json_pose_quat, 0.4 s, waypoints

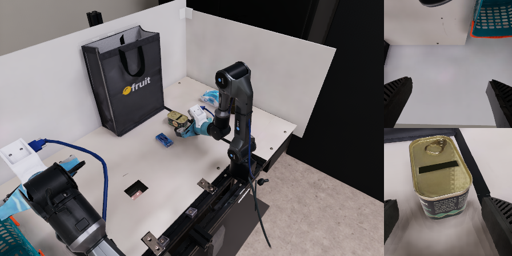R 319 -334 30, 88 -12 -46, -14 -99 -1, 84. L 210 289 320, 76 -3 -65, 2 100 -1, 96. Camera -284 332 804, 49 -57 -66, -76 -65 0
{"right": {"position": [0.319, -0.334, 0.030], "rotation": [0.034, 0.851, -0.062, 0.520], "gripper": 0.084}, "left": {"position": [0.210, 0.289, 0.320], "rotation": [0.416, 0.008, 0.909, -0.011], "gripper": 0.096}}

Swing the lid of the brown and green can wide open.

{"right": {"position": [0.347, -0.343, 0.036], "rotation": [-0.024, 0.835, 0.033, 0.548]}}
